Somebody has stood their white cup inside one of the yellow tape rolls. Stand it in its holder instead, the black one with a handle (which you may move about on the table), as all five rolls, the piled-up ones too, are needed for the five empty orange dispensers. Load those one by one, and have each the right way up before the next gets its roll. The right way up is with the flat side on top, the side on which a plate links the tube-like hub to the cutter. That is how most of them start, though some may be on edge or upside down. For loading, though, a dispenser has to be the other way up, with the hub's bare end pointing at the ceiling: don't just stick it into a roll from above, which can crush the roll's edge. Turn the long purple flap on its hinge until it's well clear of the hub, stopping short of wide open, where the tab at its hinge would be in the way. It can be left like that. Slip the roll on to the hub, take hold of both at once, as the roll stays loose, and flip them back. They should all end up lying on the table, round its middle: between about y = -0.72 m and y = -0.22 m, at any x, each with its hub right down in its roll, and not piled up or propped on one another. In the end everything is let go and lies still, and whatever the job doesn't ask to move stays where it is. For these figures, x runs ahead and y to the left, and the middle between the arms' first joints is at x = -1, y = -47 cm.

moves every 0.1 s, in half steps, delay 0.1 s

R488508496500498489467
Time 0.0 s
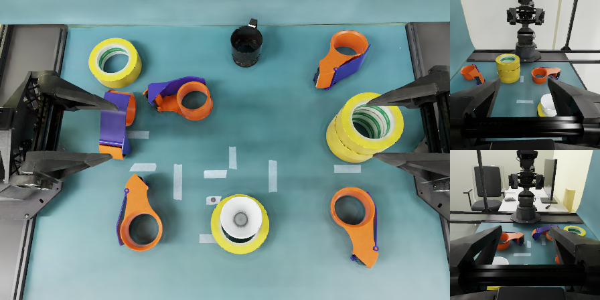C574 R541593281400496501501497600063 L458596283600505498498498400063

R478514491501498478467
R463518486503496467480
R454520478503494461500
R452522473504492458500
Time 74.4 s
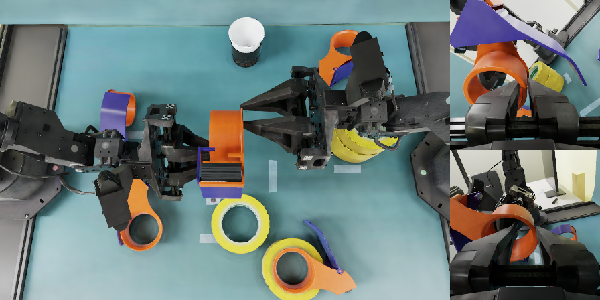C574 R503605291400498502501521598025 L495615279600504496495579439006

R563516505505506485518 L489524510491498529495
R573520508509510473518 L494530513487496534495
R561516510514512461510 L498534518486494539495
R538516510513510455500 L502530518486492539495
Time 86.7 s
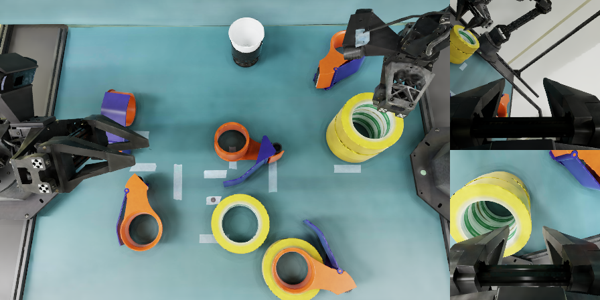C574 R569642315500600501535499594043 L468593276600497498496421438050

R501532497 L512522491505502507500
R501520497498500501460 L512520491505502507500
R499512498498500501460 L512520493505500507500
R499506498500498500471 L511520494506500506500
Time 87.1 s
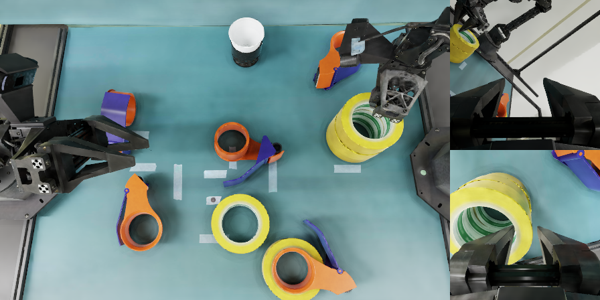C574 R569646315499600501535500594024 L468594276600497498497421439050

R499504498500498500481 L512520491506502506500
R500504500500498500481 L511518490506504506500
R500504500500498500481 L511520490506502506500
R497484499 L512518491506502506500
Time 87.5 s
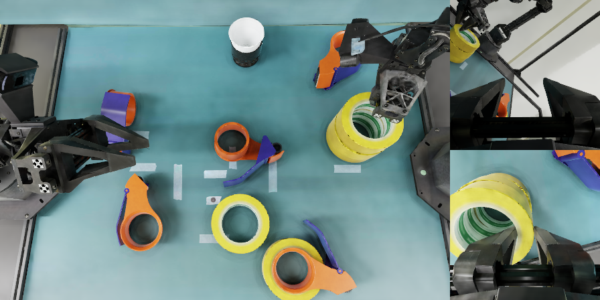C574 R569646315499600501535500594020 L468594276600498498497421439050

R494466500 L512518493506502504500
R457446509498502505490 L512518491506502504500
R418432519497506510490 L512518491506502506500
R404444516495506510490 L512520491506502506500
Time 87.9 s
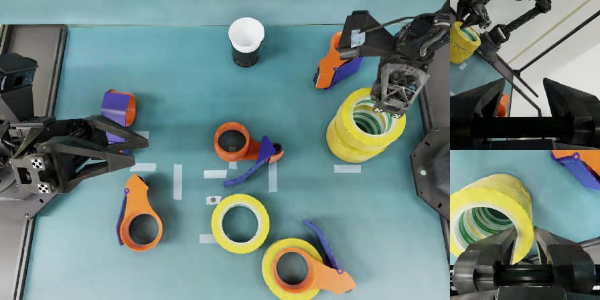C574 R564639317498600499538502592020 L468593276600497498496421439050

R403460509495504508490 L512520491506502506500
R407470506493502509490 L512518491506502506500
R433478503496502508490 L512520491506502506500
R432482501496502506490 L512520491506502506500
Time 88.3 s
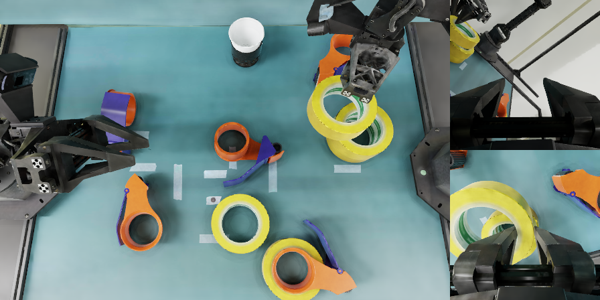C574 R552635318495600496541506591020 L468593276600497498497421439050

R422484501494502506490 L512518491506502506500
R408484499492502507490 L512520491506502506500
R431486497496500506490 L512520491506502506500
R430490495496500506490 L512520493506502506500
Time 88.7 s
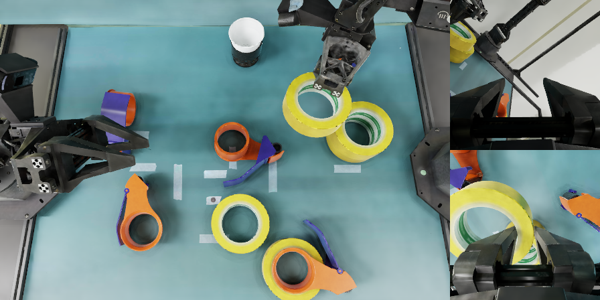C574 R540634319493599492544510589020 L468593276600497498497421439050

R421494494493502505490 L512520491506502506500
R408496493491502505490 L512520491506502506500
R431494493494500506490 L512520491506502506500
R432498488494500506490 L511520494506502506500
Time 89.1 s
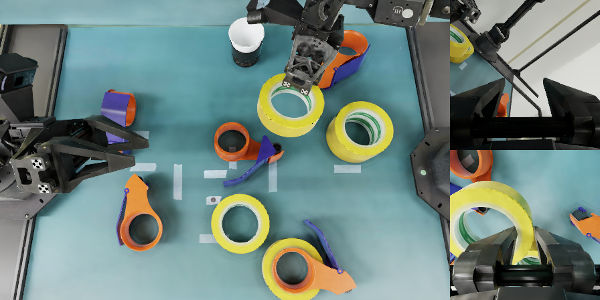C574 R529636319493599488546514588020 L468593276600497498496421439050

R423504487493502505490 L511520494506502506500
R411508483492502503490 L511520494505500507500
R435500485495500504490 L512520493505500507500
R439508484495498504490 L512520493506502506500
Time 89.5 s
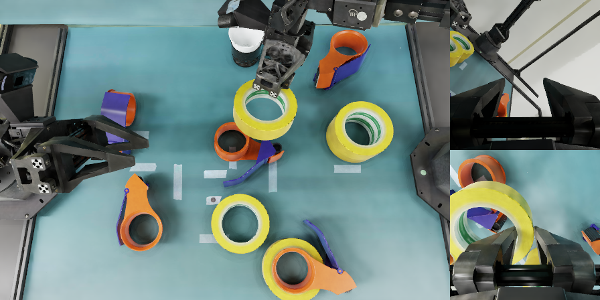C574 R518639319493598483549518586020 L468594276600497498497421439050

R439514484493500505490 L511520490506502506500
R438516482493500505490 L512520491506502506500
R453504483496498506490 L512520493506502506500
R463502486498498505490 L511520490506502506500
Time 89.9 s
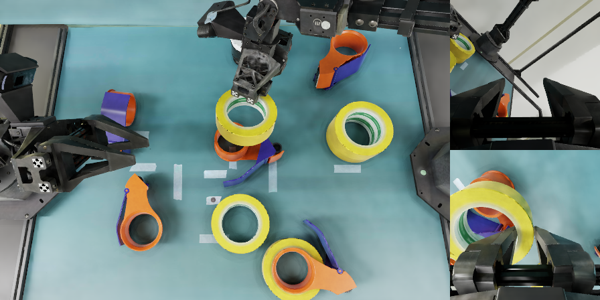C574 R509645317494598479550521584020 L468594276600497498497421439050

R467502486 L512520491505502507500
R469504486500498506490 L512518491506502506500
R472500487500498506490 L512518491506502506500
R474496488500498506490 L512518491506502506500
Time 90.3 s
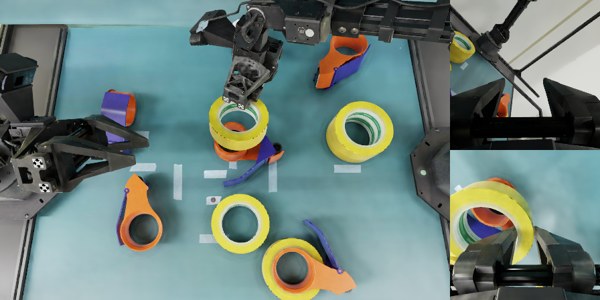C574 R506649316494597478550522584020 L468594276600498498497421439050

R477488489500498506490 L512518491506502506500
R480488490501498508490 L512518491506502504500
R484492491501498508490 L512518491506502504500
R486496490500498506490 L510514492506502504500
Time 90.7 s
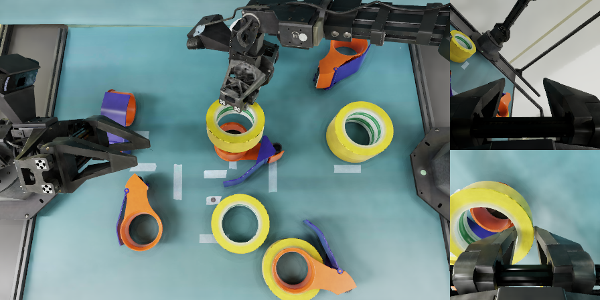C574 R505651316494597477551522583020 L469594276600498498498422438050

R490496489499496504490 L508512493
R492494490 L507512491
R492488490500496506490 L507510491
R492486490500496506490 L507512491
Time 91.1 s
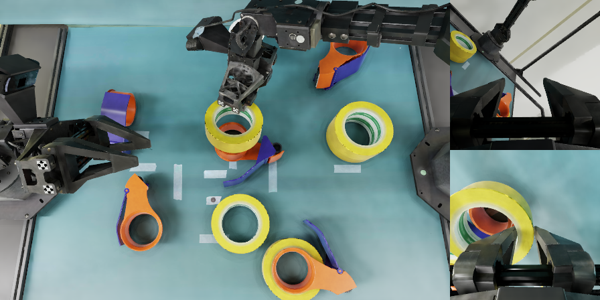C574 R504653316494597477551523583020 L469595276600499498498422438050

R492484490500496506490 L508510493
R492484490502496506490 L508510493
R492484490501496504490 L508510493
R492482490501496504490 L508510493
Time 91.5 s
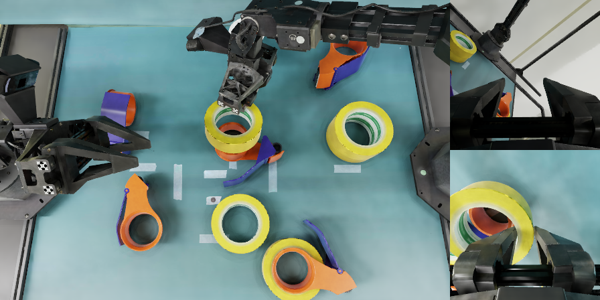C574 R504653316493597477551523583020 L469595276600499498498422437050

R492482490499496504490 L508510493
R491482488500496506490 L508510493
R490482491500496506490 L508510493
R490482491502496506490 L508510493
R492482490502496506490 L509510495
R490482491502496506490 L508510493
R492482490500496506490 L508510493
R492482490500496506490 L509510495
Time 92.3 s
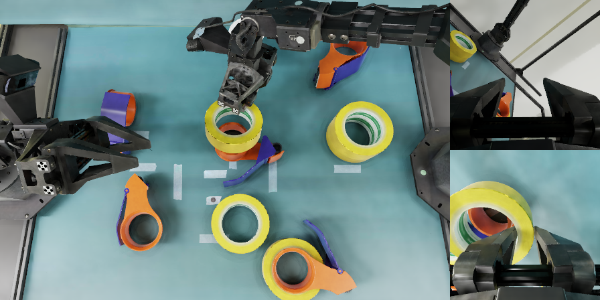C574 R504653316493597477551523583020 L469595276600499498498422437050

R493486479501498508490 L508510493
R495490468502498512490 L508510493
R492492471502498512490 L508510493
R490488478502498512490 L508510493
R488486485502498510490 L508510493
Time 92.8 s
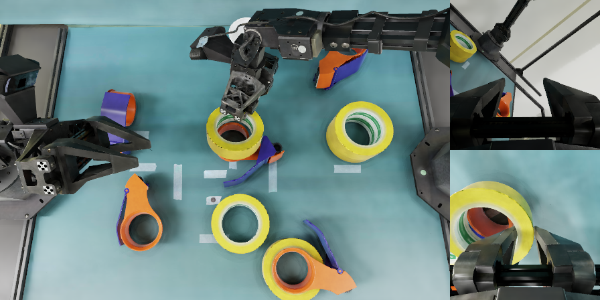C574 R505657313492597477552524582020 L469595276600499498498422437050

R489484487501496508490 L508510493
R489484483503496508490 L508510493
R488486479503496508490 L508510493
R488484479506496506490 L508510493
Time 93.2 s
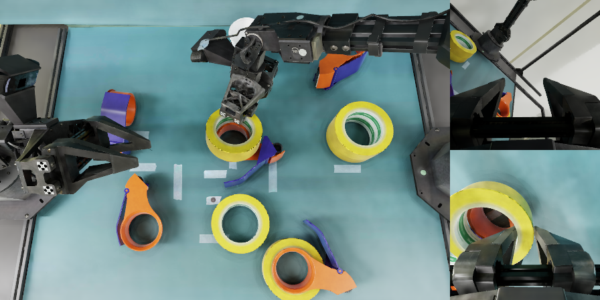C574 R504658312490597477552524582020 L469595276600499498498422437050

R487480481510496503490 L508510493
R488474483517496500490 L508510493
R488472483523496500490 L507506495
R486468484528496501490 L504504494
